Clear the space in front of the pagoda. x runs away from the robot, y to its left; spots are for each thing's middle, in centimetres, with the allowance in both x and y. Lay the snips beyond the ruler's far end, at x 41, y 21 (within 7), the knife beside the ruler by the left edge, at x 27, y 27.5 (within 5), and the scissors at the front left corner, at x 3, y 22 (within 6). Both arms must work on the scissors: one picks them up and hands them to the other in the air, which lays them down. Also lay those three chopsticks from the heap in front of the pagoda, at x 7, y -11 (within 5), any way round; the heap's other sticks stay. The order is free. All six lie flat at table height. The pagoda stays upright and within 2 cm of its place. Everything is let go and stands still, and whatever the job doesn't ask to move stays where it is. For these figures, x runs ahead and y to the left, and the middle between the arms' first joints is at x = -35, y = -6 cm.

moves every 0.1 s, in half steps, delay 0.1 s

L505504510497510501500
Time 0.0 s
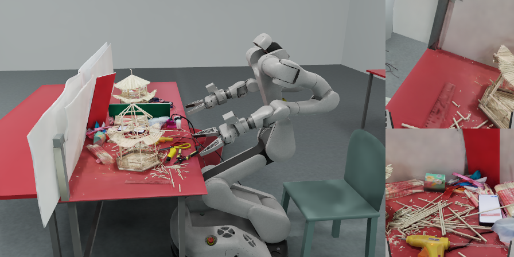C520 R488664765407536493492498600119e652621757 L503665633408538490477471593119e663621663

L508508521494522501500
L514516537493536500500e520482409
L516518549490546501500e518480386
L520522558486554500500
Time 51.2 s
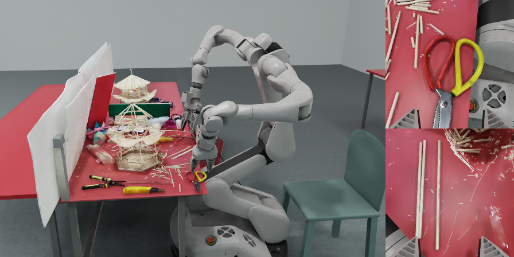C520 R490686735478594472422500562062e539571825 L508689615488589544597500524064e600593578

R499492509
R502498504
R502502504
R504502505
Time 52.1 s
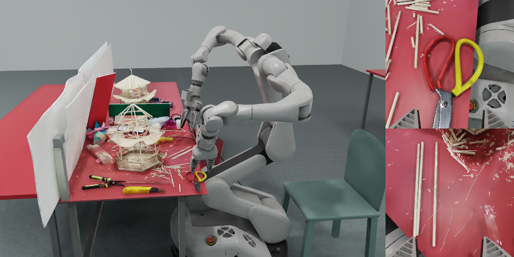C520 R489684737478593472422500563065e542572827 L508689615488589544597500524064e600593578

hold
hold
hold
hold
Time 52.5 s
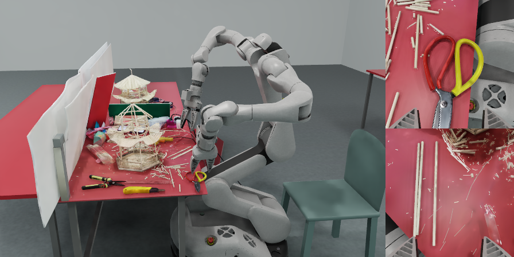C520 R489684737478593472422500563065e542572827 L508689615488589544597500524064e600593578

hold
hold
hold
hold
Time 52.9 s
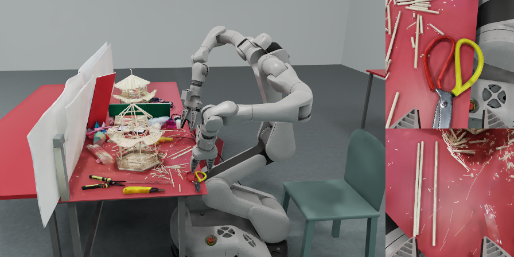C520 R489684737478593472422500563065e542572827 L508689615488589544597500524064e600593578

hold
hold
hold
hold
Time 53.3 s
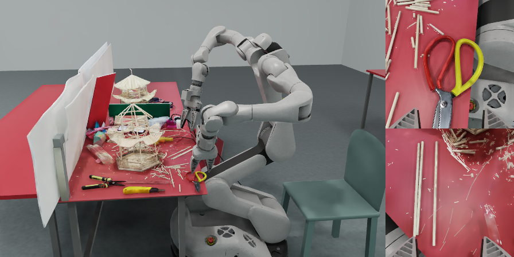C520 R489684737478593472422500563065e542572827 L508689615488589544597500524064e600593578

done
